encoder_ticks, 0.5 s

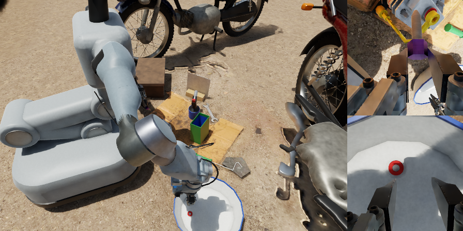R joints -20 4 -70 93 -64 29 -18, 188 -510 120, -3 3 -100, 32 95 2, 36. L joints 77 -19 30 -135 -151 -28 -13, 148 72 241, 29 -53 -80, 86 -21 46, 19. Camera -20 -871 1109, 24 66 -71, 94 -35 0
1821,2095,1251,3104,1317,2381,1844,36,2928,1829,2387,511,335,1734,1904,19

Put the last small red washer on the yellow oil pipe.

1807,2098,1239,3086,1268,2345,1877,37,2928,1829,2387,511,335,1734,1904,0
